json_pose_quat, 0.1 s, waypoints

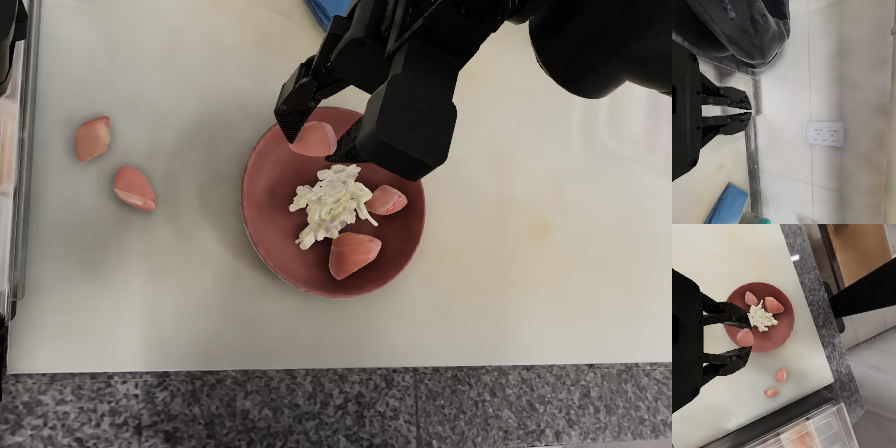R 333 -22 105, -20 12 -97, 40 92 3, 32. L 487 231 188, 95 -13 -28, -14 -99 -2, 4. Camera 147 193 716, 17 -35 -92, -6 -94 34
{"right": {"position": [0.333, -0.022, 0.105], "rotation": [0.112, -0.200, -0.973, -0.039], "gripper": 0.032}, "left": {"position": [0.487, 0.231, 0.188], "rotation": [0.036, 0.798, -0.060, 0.599], "gripper": 0.004}}

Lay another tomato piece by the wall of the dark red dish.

{"right": {"position": [0.349, -0.072, 0.060], "rotation": [0.098, -0.147, -0.984, -0.024], "gripper": 0.027}, "left": {"gripper": 0.005}}
